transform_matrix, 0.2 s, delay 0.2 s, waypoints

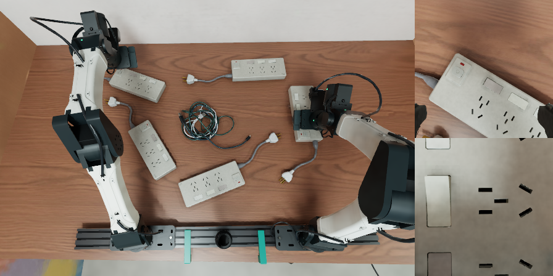R 392 -304 44, 45 1 -90, 2 -100 0, 87. L 584 358 135, 49 12 -86, 14 -99 -5, 92. Camera 75 31 788, 32 3 -95, 0 -100 -3
right matrix: 0.895 0.020 0.446 0.392 0.019 -1.000 0.005 -0.304 0.446 0.004 -0.895 0.044; gripper: 0.087
left matrix: 0.857 0.141 0.495 0.584 0.096 -0.989 0.116 0.358 0.506 -0.052 -0.861 0.135; gripper: 0.092

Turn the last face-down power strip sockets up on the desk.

right matrix: 0.898 0.039 0.438 0.390 0.054 -0.998 -0.023 -0.305 0.437 0.044 -0.899 0.017; gripper: 0.074
left matrix: 0.902 0.142 0.407 0.583 0.056 -0.975 0.217 0.386 0.428 -0.173 -0.887 0.071
